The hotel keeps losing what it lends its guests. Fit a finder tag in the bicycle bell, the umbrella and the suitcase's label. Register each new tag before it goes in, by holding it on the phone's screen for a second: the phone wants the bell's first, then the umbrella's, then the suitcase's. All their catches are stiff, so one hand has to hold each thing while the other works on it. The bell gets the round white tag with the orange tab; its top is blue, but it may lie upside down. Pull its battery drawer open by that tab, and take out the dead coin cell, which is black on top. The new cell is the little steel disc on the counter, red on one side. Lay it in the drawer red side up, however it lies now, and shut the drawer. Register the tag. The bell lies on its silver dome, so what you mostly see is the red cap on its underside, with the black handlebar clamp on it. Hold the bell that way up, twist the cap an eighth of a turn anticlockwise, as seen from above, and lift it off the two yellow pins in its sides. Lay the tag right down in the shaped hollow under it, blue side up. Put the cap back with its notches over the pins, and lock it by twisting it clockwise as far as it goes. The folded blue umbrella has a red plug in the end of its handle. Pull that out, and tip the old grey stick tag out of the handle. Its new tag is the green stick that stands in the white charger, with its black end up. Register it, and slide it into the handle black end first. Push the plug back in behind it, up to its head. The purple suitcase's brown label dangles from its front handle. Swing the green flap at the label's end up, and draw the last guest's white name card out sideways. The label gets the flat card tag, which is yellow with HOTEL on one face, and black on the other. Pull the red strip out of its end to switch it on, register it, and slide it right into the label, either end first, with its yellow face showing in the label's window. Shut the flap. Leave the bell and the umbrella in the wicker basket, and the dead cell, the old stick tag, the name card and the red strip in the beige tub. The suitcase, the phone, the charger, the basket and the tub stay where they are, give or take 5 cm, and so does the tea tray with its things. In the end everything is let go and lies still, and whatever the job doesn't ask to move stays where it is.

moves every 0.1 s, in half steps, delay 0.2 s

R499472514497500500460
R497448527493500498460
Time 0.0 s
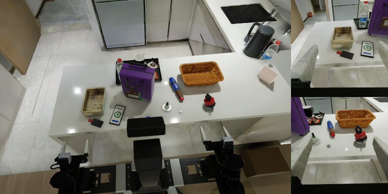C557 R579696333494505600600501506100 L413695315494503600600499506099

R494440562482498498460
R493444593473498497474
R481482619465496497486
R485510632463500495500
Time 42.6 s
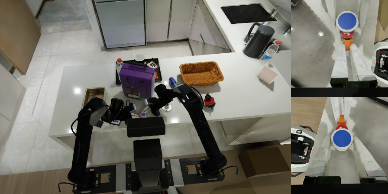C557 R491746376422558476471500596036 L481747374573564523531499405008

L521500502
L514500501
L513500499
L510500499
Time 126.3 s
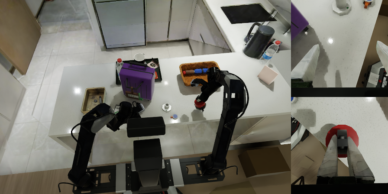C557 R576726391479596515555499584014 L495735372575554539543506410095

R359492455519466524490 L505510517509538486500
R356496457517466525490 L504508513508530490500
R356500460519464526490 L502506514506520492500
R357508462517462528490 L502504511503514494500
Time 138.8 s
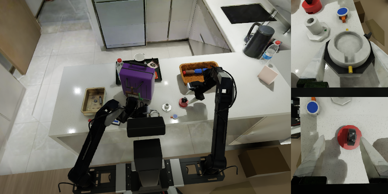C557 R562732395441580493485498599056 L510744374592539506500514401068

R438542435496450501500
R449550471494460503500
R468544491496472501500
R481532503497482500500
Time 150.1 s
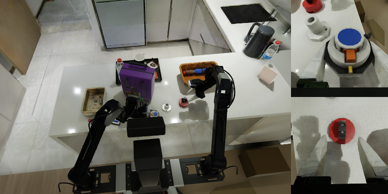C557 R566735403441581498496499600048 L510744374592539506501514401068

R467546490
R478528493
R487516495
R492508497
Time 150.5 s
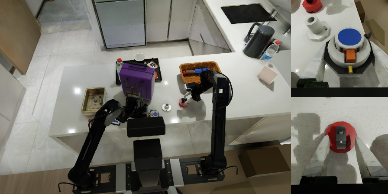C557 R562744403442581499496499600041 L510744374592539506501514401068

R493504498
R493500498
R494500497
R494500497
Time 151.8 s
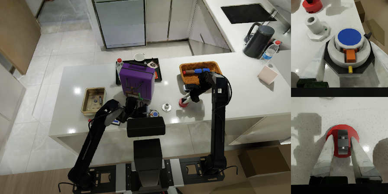C557 R560745403441581498496500600020 L510744374592539506501514401068

R500502500500500500488
R501502499500500500488
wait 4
R500468500
R497436500501498499490
R470420484507486502490
R444418467511474503490
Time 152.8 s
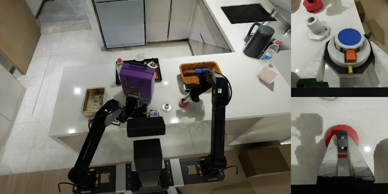C557 R560743402441580496496502600014 L510744374592539506501514401068

R409426442511462503490
R395430428511456503490
R385440418511452503490
R385448418513450502490
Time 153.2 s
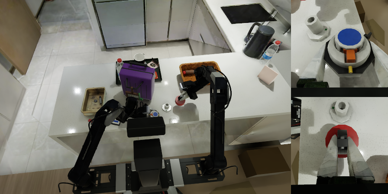C557 R549728395441580491477494597014 L510744374592539506501514401068

R381466416513448502490
R379478418514448504490
R397494428511456503490
R417504441508464503490
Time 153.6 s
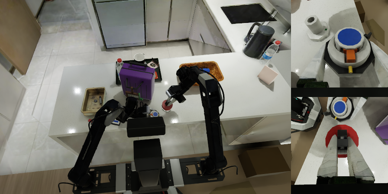C557 R525720379444580479446485583014 L510744374592539506501514401068

R451516466506478500490
R475522487503490500490
R493522498
R499516501
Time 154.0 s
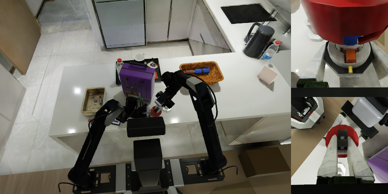C557 R511720370448580472430479569014 L510744374592539506501514401068

R500506500
hold
hold
hold
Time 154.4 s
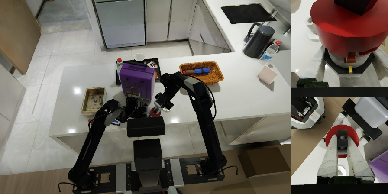C557 R510723370448581471430480568014 L510744374592539506501514401068

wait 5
R497508503
R494514503
R496522501
R496528501
R496532501
R496532501
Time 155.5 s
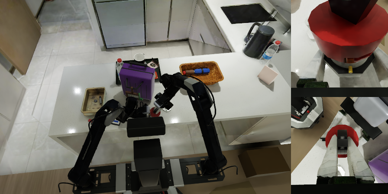C557 R510725371448581472430478568014 L510744374592539506501514401068

R497528500
R496526501
R497522503
R498518504
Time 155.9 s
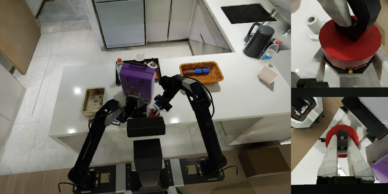C557 R509730371448580471430479568014 L510744374592539506501514401068

R498514504
R500510503
R500508503
R500508503
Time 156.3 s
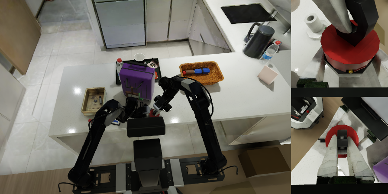C557 R509732371448580471430479568014 L510745374592540506501513401068

R500508503
R500508503
R500508503
R500506503 L501496499
R501504501 L501494499
R501504501 L503494500
L503494500
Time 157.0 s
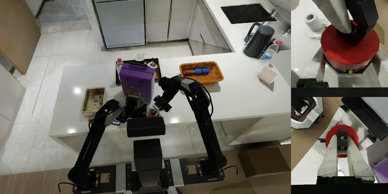C557 R509733371448580471430479568014 L509745374592540506501513401068

L503494500
L503494500
L503494500
L503496500
R500500503497524503490 L503496500
R501498507495546507490 L503496500
R504496504497558511490 L504494499
R506498503495566513490 L504496499
R503498500497566511490 L504496499
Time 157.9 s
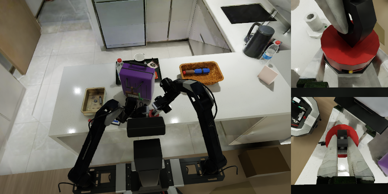C557 R508733372441578480447481583014 L509745374592540506501513401068

R503498497497564511490 L503498497
R502500496498546507490 L504498496
R503500494500530506490 L503498494
R503502494499520501490 L502498496
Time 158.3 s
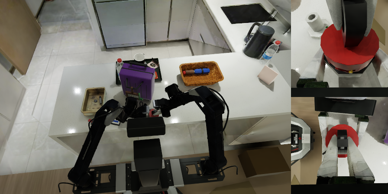C557 R508732373432573507493484598014 L509745375592539507501514401068

R503500497500512500490
R501500499500506500490
hold
hold
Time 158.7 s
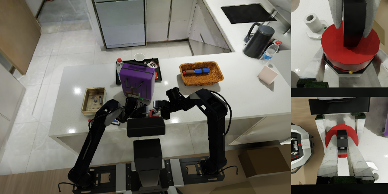C557 R508732372432571515505484599014 L509745374592539506500514401068

hold
hold
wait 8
L501500501500500500528
L501500501500500500528
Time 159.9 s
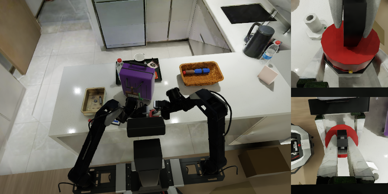C557 R508732372431571516505484598014 L509745374592539506501514401068

L497508503501500501522
R497490494 L474554502491494511500
R497492494 L472564499487494512500
R499492496 L482540498491496508500
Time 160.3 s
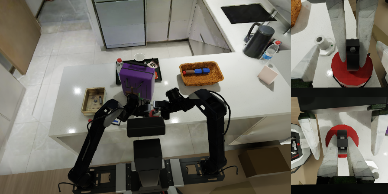C557 R508734373433572517507483598014 L513736374594533505499520402095

R497494497 L493514501
R499496499 L497504503
hold
R501466504500502503490 L484494501
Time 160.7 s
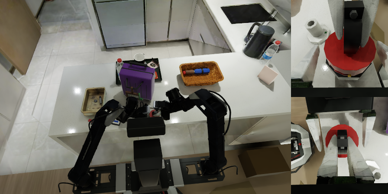C557 R508734372433572516506484599014 L511743374593537505500515401095

R502436509 L469488498
R526420541503520506490 L453480499
R550422573505536509490 L448476499
R583436598504552507490 L445472499510500496500
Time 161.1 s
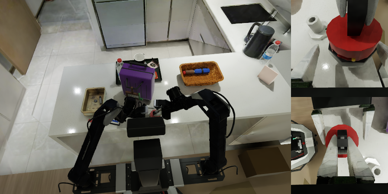C557 R510728372433573515509488599014 L507743374592538506500515401095

R598442608500562508490 L442470499519502494500
R605444616501566510490 L445468499533504489500
R606444617502564509490 L449466500546504485500
R606450617502564509490 L450472505555506486500
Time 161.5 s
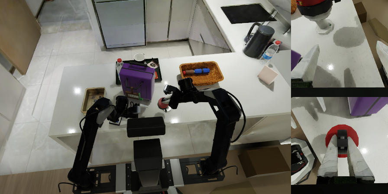C557 R526717389439570537545492589014 L496737374594534508499525403095

R607454619502566509490 L447474510556506487500
R610462619501566507490 L442474525557504489500
R610466619501566507490 L442476534559502490500
R612468620501566507490 L439478539558502493500
